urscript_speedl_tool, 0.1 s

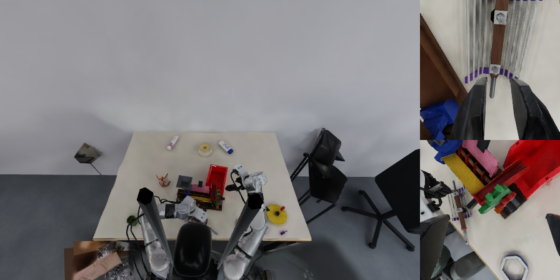R 118 798 390, -59 78 21, 68 35 64, 82. L -86 981 299, 2 100 -1, -46 0 -89, 21. Camera 1061, 1 76 65, 100 -1 0

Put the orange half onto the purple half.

speedl(in_tool([0.000, 0.000, 0.000, 0.00, 0.00, 0.00]), a=5) # right
rq_move(1) # right
speedl(in_tool([-0.088, 0.088, -0.156, 0.03, 0.55, -0.47]), a=5) # left
rq_move(60) # left
